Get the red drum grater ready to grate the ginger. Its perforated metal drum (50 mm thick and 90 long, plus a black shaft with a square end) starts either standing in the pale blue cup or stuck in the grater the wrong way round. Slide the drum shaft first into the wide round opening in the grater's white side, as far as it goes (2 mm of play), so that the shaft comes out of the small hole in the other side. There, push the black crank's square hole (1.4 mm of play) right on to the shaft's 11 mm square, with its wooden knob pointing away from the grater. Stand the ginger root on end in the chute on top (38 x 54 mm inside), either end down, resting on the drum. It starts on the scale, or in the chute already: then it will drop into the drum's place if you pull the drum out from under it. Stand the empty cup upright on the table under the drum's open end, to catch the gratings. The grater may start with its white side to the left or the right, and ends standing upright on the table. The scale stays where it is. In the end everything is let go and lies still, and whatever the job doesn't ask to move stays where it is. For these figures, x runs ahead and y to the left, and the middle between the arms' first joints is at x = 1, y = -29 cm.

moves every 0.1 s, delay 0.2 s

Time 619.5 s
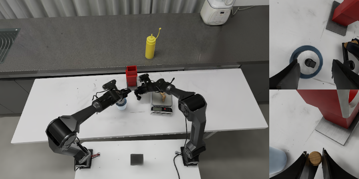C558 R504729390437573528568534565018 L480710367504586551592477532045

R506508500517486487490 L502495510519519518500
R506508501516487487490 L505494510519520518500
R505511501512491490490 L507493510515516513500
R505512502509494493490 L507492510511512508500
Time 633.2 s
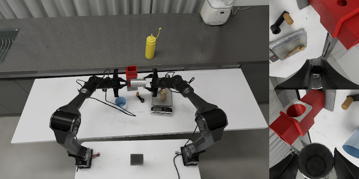C558 R516699386430558541501559419050 L492699385570559540500444583014

L499501499500500501505
L499502499
hold
hold
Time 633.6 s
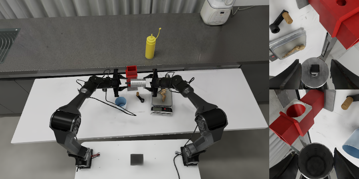C558 R516699386430558541501559419050 L492699386570559540499445583041

L485502499
L471503500501501502500
R515499503500499500490 L477507499505506506500
R529498506501497500490 L492510496509510509500
R529498506501497501490 L502510495508510508500
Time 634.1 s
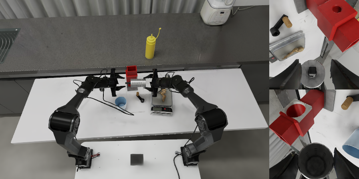C558 R517700386430558542502560420050 L485699387569559541499443582041

R530500510501496501490 L507512494509511509500
R530502515500496501490 L510514495510512510500
R526502514500497501490 L509515496509511510500
R526508514498499502490 L508516497508510509500
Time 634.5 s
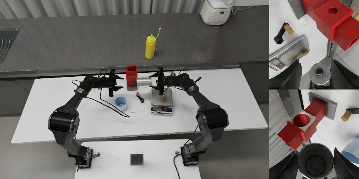C558 R528700391430558541505561421050 L487700385569561539515435575041

R526514514496500502490 L508515498508509509500
R529518516495501503490 L509515498509510510500
R520512511496501503490 L507513499507507508500
R511512517497498504490 L506513499507508508500
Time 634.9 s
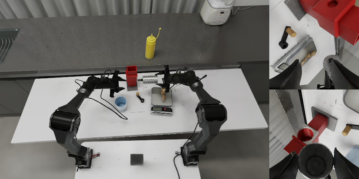C558 R538706397431560541504559419050 L489703384568563538528430566041

R503512523498496504490 L507513499508508508500
R501516529498495504490 L508514499509510510500
R500511521499496504490 L506512500507508508500
R496509522500495504490 L506512500507508508500
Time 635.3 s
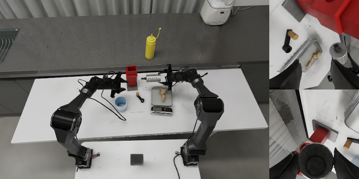C558 R542713406431561539505557418050 L492705384566565537539428557041

R491507525502494504490 L507511501509509508500
R487507530503493505490 L508510501511510509500
R487503522502494504490 L506509501509508508500
R489495509501495504490 L508510501511510510500
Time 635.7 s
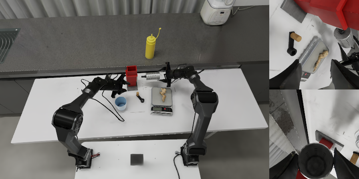C558 R542719415430561537507558419050 L493707383565567536547427550041

R491488498500496504490 L510512501513513512500
R492485494500497504490 L512514501516516513505
R493484493500497504490 L512515501517517514505
R494485493500497504490 L512515501518517514500
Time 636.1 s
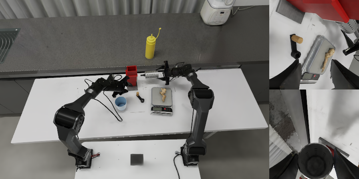C558 R541723421428560536508559420050 L496711382563569535561428533043

R493485493500497504490 L512514501518517514500
R495486495500498503490 L512513501518518514500
R496487497 L512513501518518514500
R498490499 L512513502519518514500
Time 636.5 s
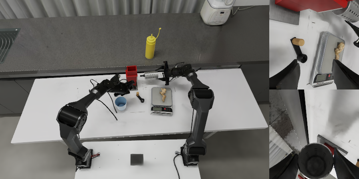C558 R539722419427559534509558419050 L501715381561572534574433509045

R499495500 L512513502519518514500
L511512502519518514500
L511512502519518514500
L511511503519518514500
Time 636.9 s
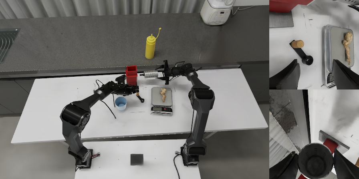C558 R539719419426558534509559420050 L505720380558574534581444483045

L512511503519518514500
L512510504520518513500
L512510504520519513500
L512509504520519513500
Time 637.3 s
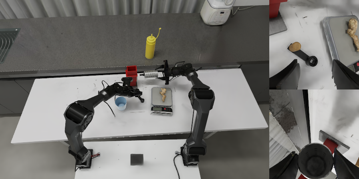C558 R539719419426558534509559420050 L508724379555576534582459459045

L512509504520519513500
L511508504520518512500
L510506505518516510500
L508503506517513509500
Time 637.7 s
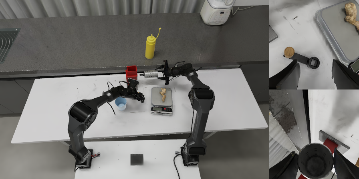C558 R539719419426558534509559420050 L512729378553578534575476438045

L505500507513509506500
L505499507512508506500
L505500507513509506500
L507500506514510506500
